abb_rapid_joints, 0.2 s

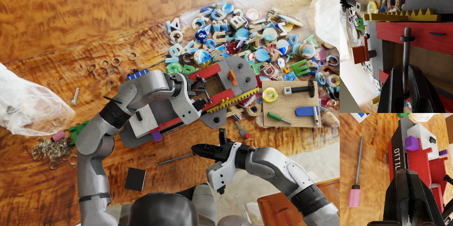R joints -43 -110 41 -35 39 -30 30, 197 -62 124, 21 85 -48, 66 24 71, 0. L joints -94 29 -55 34 1 -25 -62, 350 -79 109, 19 -69 -69, -31 63 -71, 5. Camera 117 -2 846, 23 1 -97, 4 -100 0
T_ROB_R: MoveAbsJ [-43.0,-110.0,40.7,-35.3,38.8,-29.6,29.6], vmax, fine, tool0;
T_ROB_R: g_MoveTo 0.0;
T_ROB_L: MoveAbsJ [-94.4,29.3,-55.2,34.3,1.4,-24.9,-62.5], vmax, fine, tool0;
T_ROB_L: g_MoveTo 5.5;

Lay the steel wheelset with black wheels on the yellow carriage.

T_ROB_L: MoveAbsJ [-95.6,29.7,-54.8,33.8,1.7,-25.1,-62.5], vmax, fine, tool0;
T_ROB_L: g_MoveTo 0.0;
